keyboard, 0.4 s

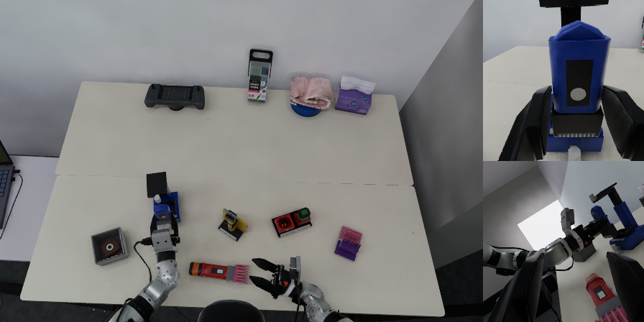R 49 971 197, -88 -34 34, 12 53 84, 53. L -206 988 346, -16 0 99, 99 1 15, 40. Camera 1099, 1 88 47, 100 -1 0

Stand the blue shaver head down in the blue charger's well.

L> a5 r1 w24 e1 x40
